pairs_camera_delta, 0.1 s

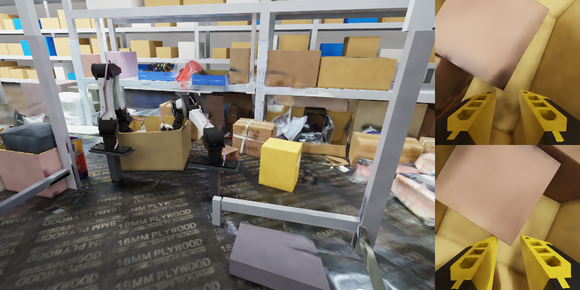R -295 -26 1512, -39 90 21, -42 -38 82, 35. L -458 23 1404, 45 76 47, 38 31 -87, 35. Camera 665, 0 -92 -38

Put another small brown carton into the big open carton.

R: position x=+2 y=+8 z=-2 rotation rx=-1.3 ry=+0.3 rz=+0.0 grip=+1 | L: position x=+0 y=+0 z=+0 grip=+1
